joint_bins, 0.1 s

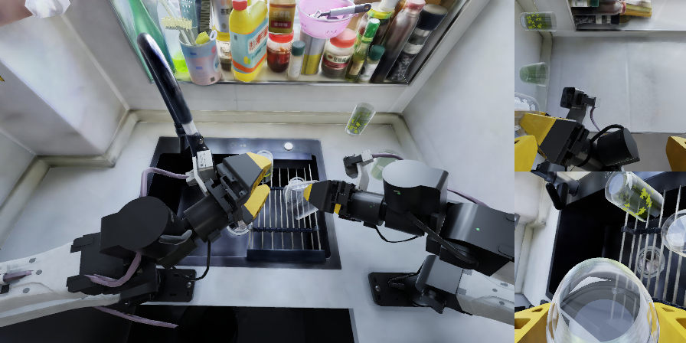R joints 51 49 26 -10 -5 57, 175 -67 159, 46 71 -53, 17 -65 -74, 59. L joints -71 37 20 17 -20 -91, 151 53 273, 64 -77 1, 1 1 100, 85. Camera -20 59 584, 51 1 -86, 2 -100 0

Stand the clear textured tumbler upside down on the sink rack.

138 134 131 122 144 127 129 128 128 128 128 128 128 227
